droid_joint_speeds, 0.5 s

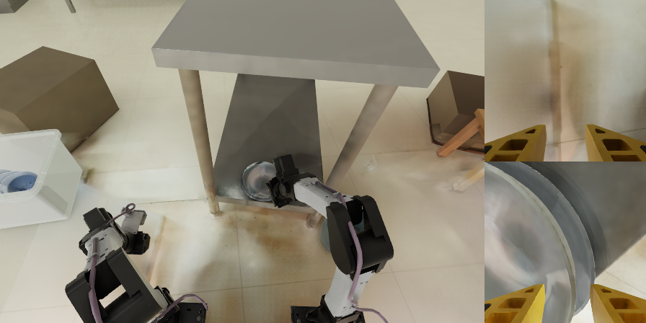R joints 18 106 66 -24 -3 83, 399 -87 242, 40 19 -90, -81 -39 -44, 31. L joints 43 77 36 -35 16 43, 207 368 229, 36 -2 -93, -3 -100 1, 26. Camera -75 19 1036, 62 2 -79, 3 -100 0

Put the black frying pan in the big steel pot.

[0.00, 0.00, 0.00, 0.00, 0.00, 0.01, 1.00, 0.00, 0.00, 0.00, 0.00, 0.00, 0.00, 0.71]
